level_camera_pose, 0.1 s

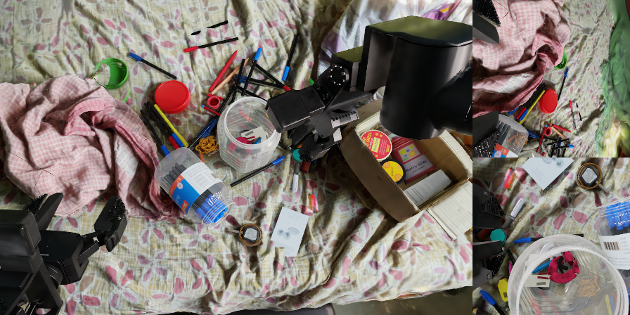R 130 646 249, -19 98 -9, -43 0 91, 16. L -249 582 137, 4 57 82, 100 1 -5, 82. Camera 753, 0 95 32, 100 0 0
R533662312481598491457500591016 L438646284504557582600501495082

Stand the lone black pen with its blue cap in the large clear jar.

R531666313476596488458501591017
